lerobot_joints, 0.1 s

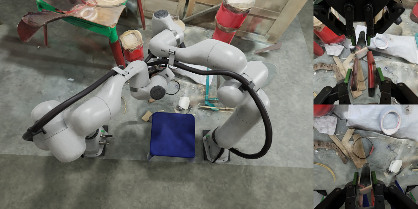R joints 41 11 3 -103 2 111 45, 429 -1 296, -6 0 -100, -1 -100 0, 32. L joints 6 -28 -66 -143 28 151 -82, 342 -5 297, 71 -1 -70, -1 -100 0, 56. Camera -232 3 1274, 35 0 -94, 4 -100 2
{"right_j1.pos": 40.9, "right_j2.pos": 10.7, "right_j3.pos": 2.9, "right_j4.pos": -103.0, "right_j5.pos": 1.8, "right_j6.pos": 111.2, "right_j7.pos": 45.3, "right_grip.pos": 35, "left_j1.pos": 6.2, "left_j2.pos": -28.4, "left_j3.pos": -65.6, "left_j4.pos": -142.5, "left_j5.pos": 28.5, "left_j6.pos": 151.3, "left_j7.pos": -82.4, "left_grip.pos": 61}

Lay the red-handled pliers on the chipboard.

{"right_j1.pos": 40.9, "right_j2.pos": 10.5, "right_j3.pos": 2.9, "right_j4.pos": -103.1, "right_j5.pos": 1.8, "right_j6.pos": 111.2, "right_j7.pos": 45.2, "right_grip.pos": 8, "left_j1.pos": 6.0, "left_j2.pos": -28.4, "left_j3.pos": -65.4, "left_j4.pos": -142.6, "left_j5.pos": 28.5, "left_j6.pos": 151.3, "left_j7.pos": -82.4, "left_grip.pos": 17}
